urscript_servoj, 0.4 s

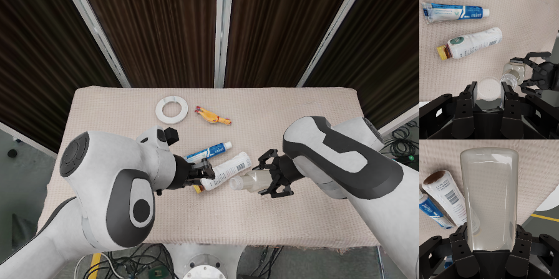R joints 7 -1 -3 -146 42 126 -4, 392 -121 142, -19 53 -83, -93 -37 -3, 56. L joints -19 -34 -3 -164 -49 143 -53, 351 44 253, 18 -53 -83, 33 -76 56, 33. Camera 199 15 841, 40 4 -91, 13 -99 1
servoj([0.1166, -0.0246, -0.0543, -2.5446, 0.7323, 2.1927, -0.0739]) # right
rq_move(88) # right
servoj([-0.3309, -0.5991, -0.0598, -2.8585, -0.8552, 2.4935, -0.9246]) # left
rq_move(156) # left

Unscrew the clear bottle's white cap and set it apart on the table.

servoj([0.1734, -0.0305, 0.0098, -2.5928, 0.6531, 2.3641, -0.0081]) # right
rq_move(207) # right
servoj([-0.1991, -0.6058, -0.1013, -2.9105, -0.6911, 2.4714, -1.0150]) # left
rq_move(255) # left
